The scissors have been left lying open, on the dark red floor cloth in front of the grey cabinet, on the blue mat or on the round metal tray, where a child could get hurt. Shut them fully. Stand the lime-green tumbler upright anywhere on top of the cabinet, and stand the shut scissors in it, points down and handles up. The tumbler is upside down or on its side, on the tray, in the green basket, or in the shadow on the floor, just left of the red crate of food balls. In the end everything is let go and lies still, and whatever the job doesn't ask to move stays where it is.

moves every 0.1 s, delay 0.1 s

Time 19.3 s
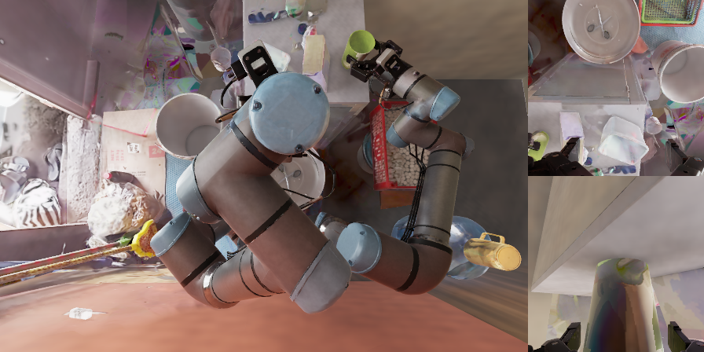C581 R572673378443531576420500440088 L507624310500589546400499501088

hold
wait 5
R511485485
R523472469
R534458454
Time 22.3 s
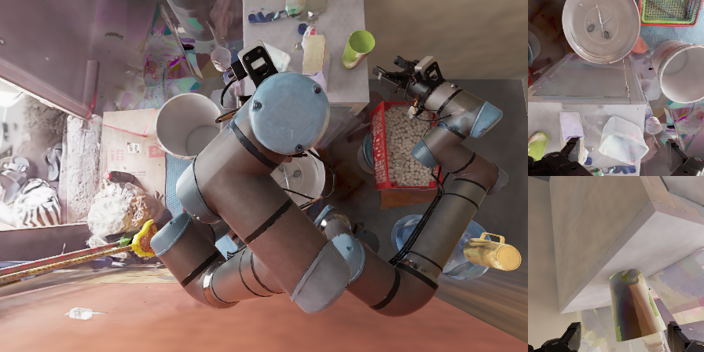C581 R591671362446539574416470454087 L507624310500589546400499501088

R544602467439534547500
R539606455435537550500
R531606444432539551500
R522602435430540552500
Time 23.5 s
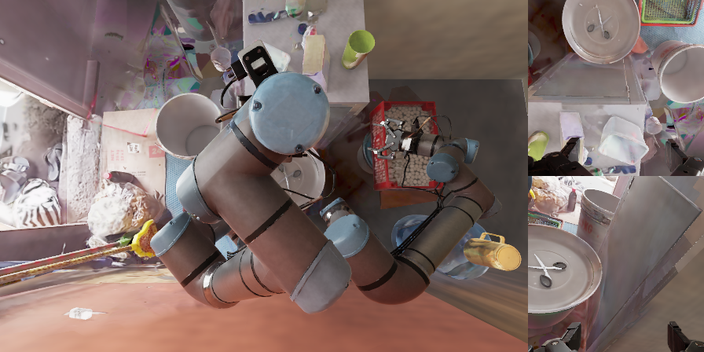C581 R603731322429561534514465593087 L507624310500589546400499501088

R485510466473512519500
R490505478482507512500
R494503487490504507500
R496501493494502504500
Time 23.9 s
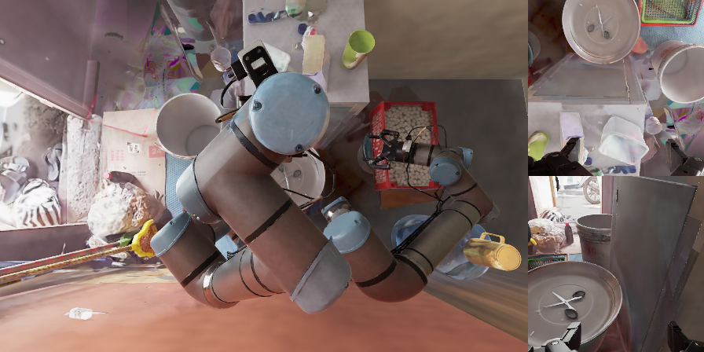C581 R599734313422556528529493595087 L507624310500589546400499501088

R498501496497501502500
R499501498
hold
hold
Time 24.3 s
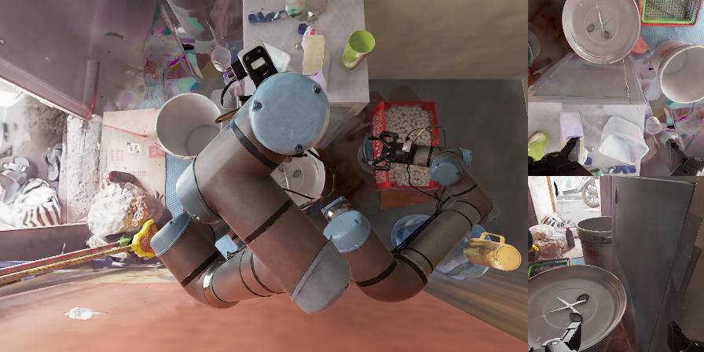C581 R598734312421556527530497595087 L507624310500589546400499501088

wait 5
R498502500500499499500
R492507499500495498500
R484516497499490495500
R473526495499483492500
R463537492498476488500
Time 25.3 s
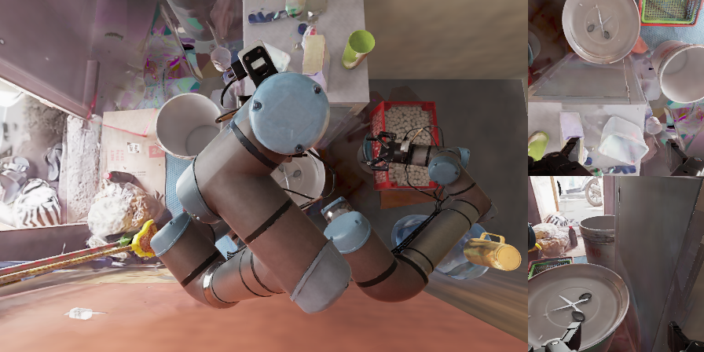C581 R596736312421557522525497597087 L507624310500589546400499501088

R454548490498470484500
R447557488499464480500
R442564486500459477500
R438568484502456474500
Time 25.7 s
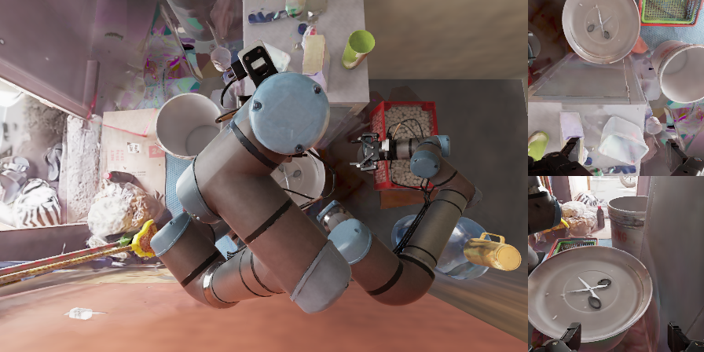C581 R586746310425566505503497600087 L507624310500589546400499501088

R435571483505454472500
R432571483508453471500
R430570483511453471500
R428567484514453471500
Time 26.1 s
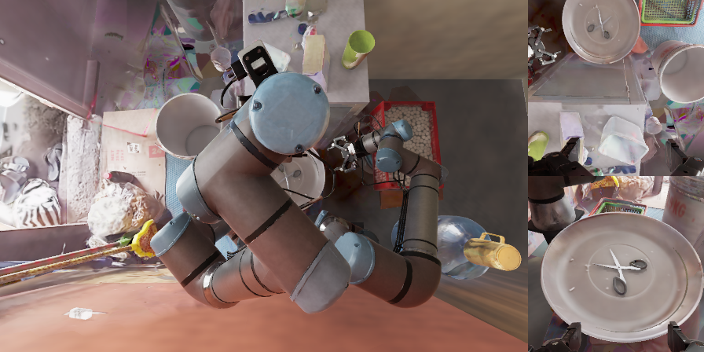C581 R571763306445581482466498594087 L507624310500589546400499501088

R427562483516454472500
R426556483519456474500
R427549482520459477500
R428542481521463480500
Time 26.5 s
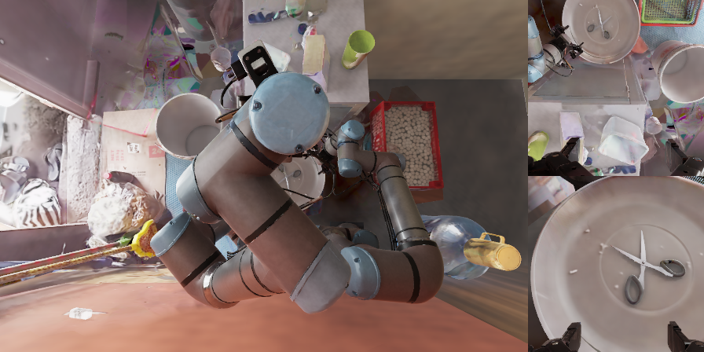C581 R554779301474594477432500573087 L507624310500589546400499501088

R432535479521467484500
R437528479520471487500
R445521479518475490500
R455516482515480493500
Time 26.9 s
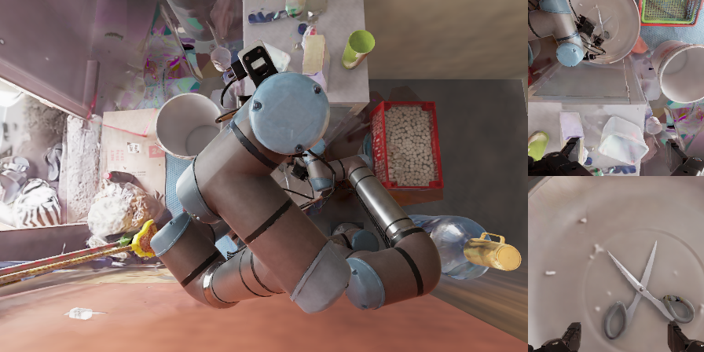C581 R536789296495599490413501549087 L507624310500589546400499501088

R467510486511486495500
R478506491507491497500
R487503494504495499500
R493502497502497499500
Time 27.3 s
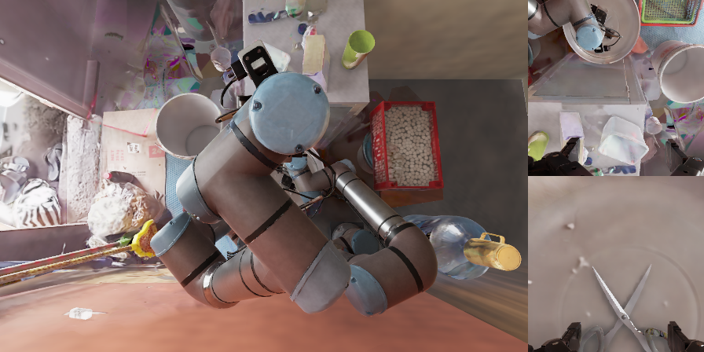C581 R529791293500600499408500538087 L507624310500589546400499501088

R497501499
hold
hold
hold
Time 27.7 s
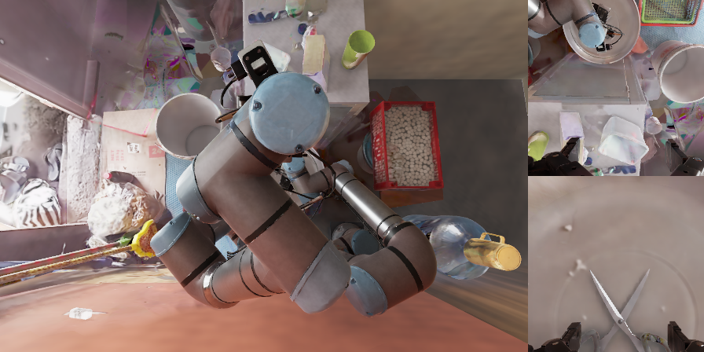C581 R528791293500600499407501537087 L507624310500589546400499501088

hold
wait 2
R500500500500501501460
R500501499500501500460
R501502498500502500460
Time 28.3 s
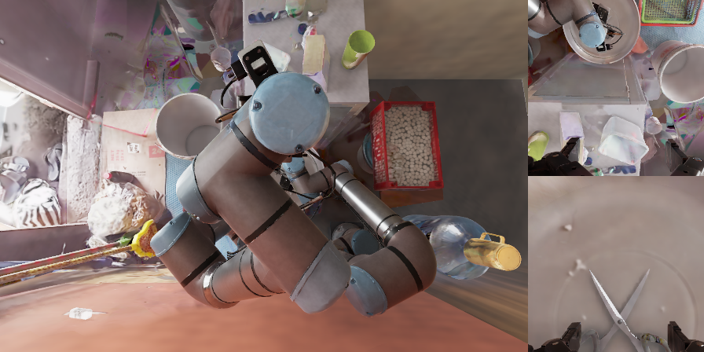C581 R528791293500600500407500537087 L507624310500589546400499501088

R501503497
R502504497500502500462
R502504497500502500476
R502504497500502500490
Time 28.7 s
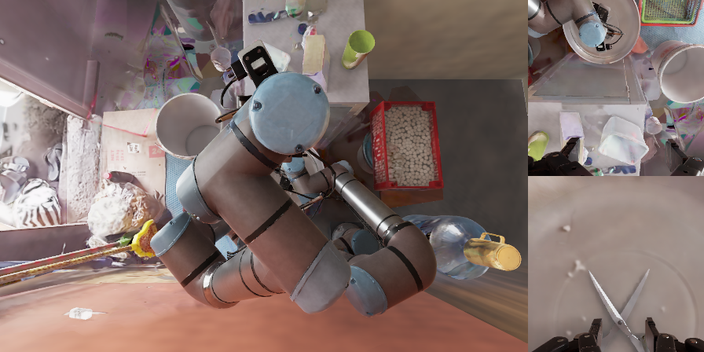C581 R528792292500600500408500538047 L507624310500589546400499501088

R502504497500502500491
R502504497
R502504497
R502504497
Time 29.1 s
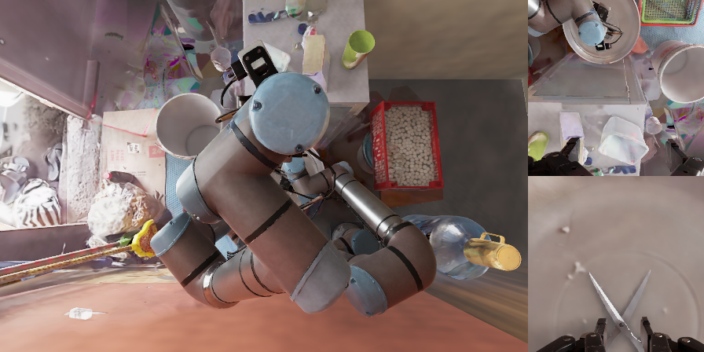C581 R528792292500600500408500539038 L507624310500589546400499501088

R502504498
R502504498
R502505499
R501505499
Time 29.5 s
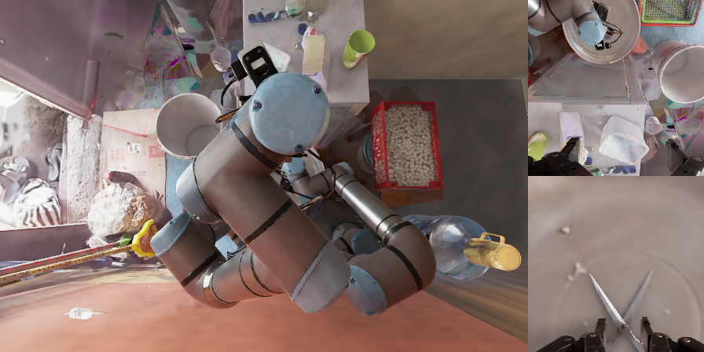C581 R528793292500600500408500540038 L507624310500589546400499501088

R501505499
R501505499
R501505499
R501505499
